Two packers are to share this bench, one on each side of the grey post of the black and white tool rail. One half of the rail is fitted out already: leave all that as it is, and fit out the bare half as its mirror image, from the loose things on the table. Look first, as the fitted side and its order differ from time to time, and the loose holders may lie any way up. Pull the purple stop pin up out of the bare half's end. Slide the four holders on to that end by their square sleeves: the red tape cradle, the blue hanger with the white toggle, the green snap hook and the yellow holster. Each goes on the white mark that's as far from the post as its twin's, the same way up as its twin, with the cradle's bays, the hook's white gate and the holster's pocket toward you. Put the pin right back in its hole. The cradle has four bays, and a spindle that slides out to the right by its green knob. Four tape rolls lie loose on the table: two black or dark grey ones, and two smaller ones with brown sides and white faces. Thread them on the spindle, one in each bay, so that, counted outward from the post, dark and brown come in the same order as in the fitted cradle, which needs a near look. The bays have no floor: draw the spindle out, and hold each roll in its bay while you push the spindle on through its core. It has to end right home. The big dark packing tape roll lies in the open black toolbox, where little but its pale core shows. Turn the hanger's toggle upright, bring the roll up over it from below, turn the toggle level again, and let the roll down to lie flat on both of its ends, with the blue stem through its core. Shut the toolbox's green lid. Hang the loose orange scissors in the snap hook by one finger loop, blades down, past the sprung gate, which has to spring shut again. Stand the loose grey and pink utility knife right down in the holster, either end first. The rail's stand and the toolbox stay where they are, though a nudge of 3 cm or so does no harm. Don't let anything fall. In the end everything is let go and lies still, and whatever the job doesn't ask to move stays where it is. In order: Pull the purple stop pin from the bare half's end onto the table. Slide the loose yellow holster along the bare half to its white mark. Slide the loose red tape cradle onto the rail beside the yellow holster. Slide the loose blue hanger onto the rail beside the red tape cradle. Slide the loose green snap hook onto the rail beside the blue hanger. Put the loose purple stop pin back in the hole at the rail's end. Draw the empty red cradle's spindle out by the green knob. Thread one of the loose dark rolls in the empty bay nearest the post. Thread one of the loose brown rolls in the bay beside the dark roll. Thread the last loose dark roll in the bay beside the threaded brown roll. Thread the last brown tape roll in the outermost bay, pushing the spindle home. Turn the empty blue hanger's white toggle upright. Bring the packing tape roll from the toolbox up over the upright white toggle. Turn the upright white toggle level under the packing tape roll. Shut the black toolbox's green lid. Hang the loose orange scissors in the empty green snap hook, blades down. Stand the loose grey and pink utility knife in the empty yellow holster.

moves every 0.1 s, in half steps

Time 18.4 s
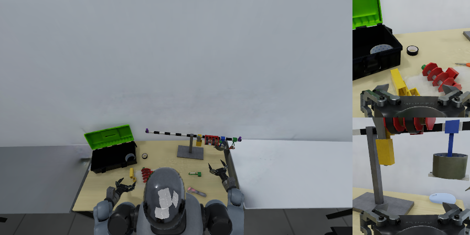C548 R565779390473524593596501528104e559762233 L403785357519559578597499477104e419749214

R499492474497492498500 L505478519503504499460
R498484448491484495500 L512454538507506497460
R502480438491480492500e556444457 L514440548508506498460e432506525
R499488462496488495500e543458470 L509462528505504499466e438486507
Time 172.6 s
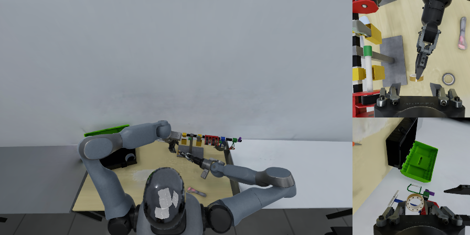C548 R495750392416516552473405485035e619684313 L493737390524596515473521406059e410625330

R499492509498508508490
R499494506497506505490
R499496502
hold
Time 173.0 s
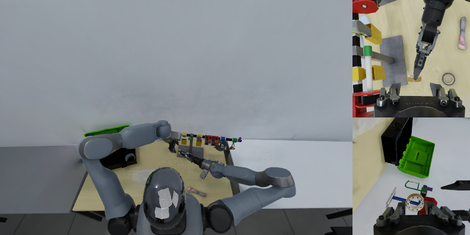C548 R495748393418513555477404488035e619684313 L493737390524596515473521406059e410625330

hold
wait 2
L506520506
L511536509
L509534505
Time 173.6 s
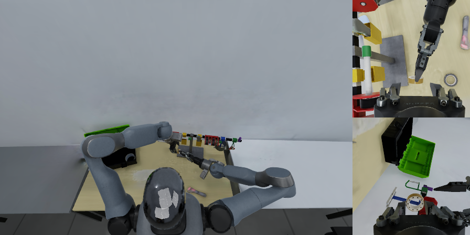C548 R495749393418513555476404488035e619684313 L494741392524596515473522406059e412626333

L507528504
L507526504
L504526500
L503516499
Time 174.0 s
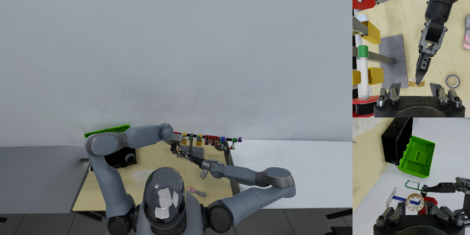C548 R495749393418513555476404488035e619684313 L495745393524596515473522406059e413628335

L503514499
L503514499
L503514499
L503514499
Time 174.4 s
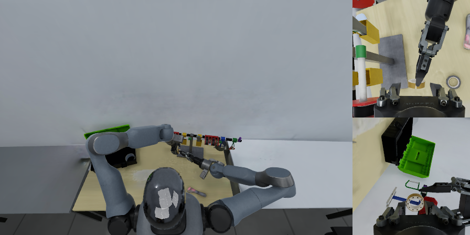C548 R495749393418513555476404488035e619684313 L496748393524596515473522406059e414629337

L503516499
L502514501e496514514
L502510501e496512511
L502504501500502500460
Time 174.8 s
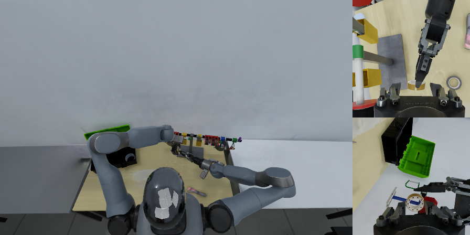C548 R495749393418513555476404488035e619684313 L496750393524596515473522406053e414631338

L500502500500502500460
L501502498498500499460
L500500500500500500466
L500500500500500500466
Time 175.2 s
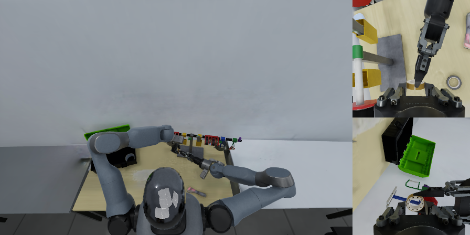C548 R496749394418513555476404488035e619684313 L496750393524596515472521406035e414631339

L500500500500500500466
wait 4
R498500499500498500521
R498500499500500500521
R499500502500500500518
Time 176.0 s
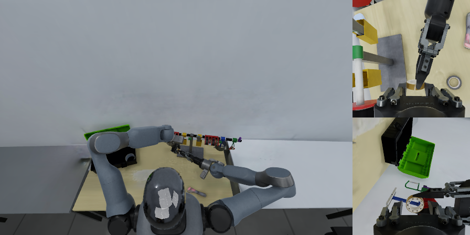C548 R495749393417513555477404488050e619684313 L496750393524596515472522407035e414631339

R501500503500500500506
R502500504
R504500505
R503500507
R527498490
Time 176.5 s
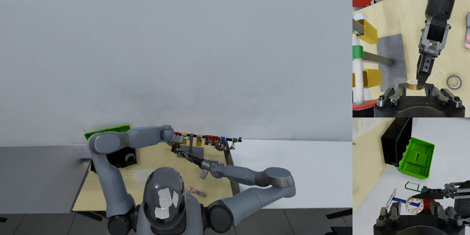C548 R496748392417513554477404488055e619685311 L496750393524596515472522406035e414631339

R549494476
R558492469
R555490470
R544480501500510507485 L501474514493502503490
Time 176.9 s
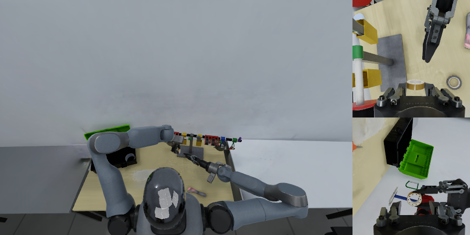C548 R506747387417512555478403488053e624688294 L496749392523596513471520406035e414631339

R533472531500516512485 L500448528488502504490
R525472536500514512489 L504436544493502503490
R530476536502516513500 L500434542495502504490e512504507
R535478539502518513500 L500432535494500506490e514504508
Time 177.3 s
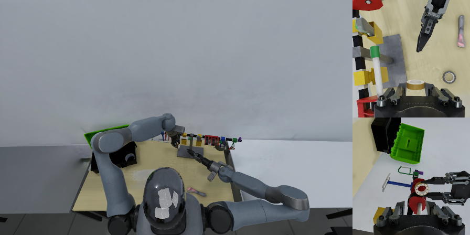C548 R512741393423504563486401490041e624689292 L495737398519598505469511406035e418630339

R531484535501516510500 L502436532495498504490
R535484539500520512500 L492438533506492510490
R538486541499522513500 L482436534513488513490
R526492527500514507500 L487454522511492509490e502486485
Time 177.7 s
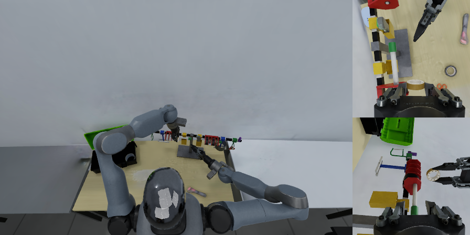C548 R518737400432498573494401492041e624689293 L493726404512599509473512404035e422627337

R527494525500516507500 L480482525515490506490e488492488
R534494529501520510500 L477496526519486504490
R524498522500516507500 L478498517516490505490
R512500512498508503500 L481502512511492504490
